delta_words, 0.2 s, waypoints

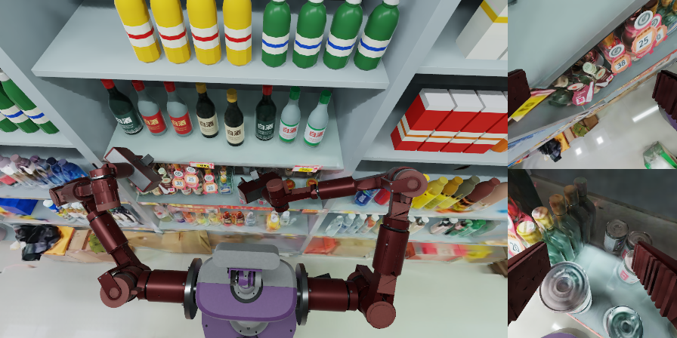R -11 993 578, -37 59 72, 89 1 45, 62. L -371 813 512, 2 82 57, 75 37 -56, 92. Camera 1194, 0 85 53, 100 -1 0

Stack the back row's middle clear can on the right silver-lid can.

R right 3 up 3 away 2 tipaway 0 close 1 L tipaway 0
